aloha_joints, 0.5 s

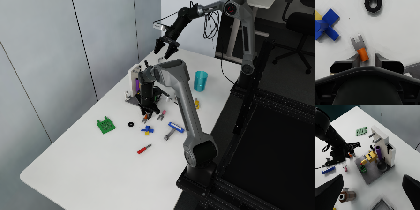R joints -1 110 -79 54 62 -84, 416 -161 215, 20 71 -67, 85 -47 -24, 100. L joints -31 135 -87 2 48 72, 355 79 13, 0 4 -100, 96 -28 -1, 28. Camera -106 758 851, 37 -63 -69, -86 -51 0
[-0.547, 2.351, -1.514, 0.041, 0.838, 1.250, 0.28, -0.016, 1.921, -1.383, 0.938, 1.091, -1.459, 1.00]

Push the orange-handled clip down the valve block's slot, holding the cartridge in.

[-0.551, 2.331, -1.524, 0.050, 0.862, 1.248, 0.28, -0.016, 1.921, -1.383, 0.938, 1.091, -1.459, 1.00]
